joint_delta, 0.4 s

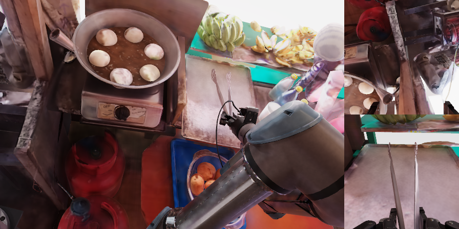R joints 56 -64 136 -201 -56 148, 593 -357 82, 74 18 -65, 22 -98 -2, 33. L joints 72 -126 111 -102 -81 -15, 372 369 439, 48 0 -88, 0 100 0, 88. Camera -15 -12 912, 53 -12 -84, 19 -95 26

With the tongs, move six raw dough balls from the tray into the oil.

R497508507485504499499 L500500500500500500501
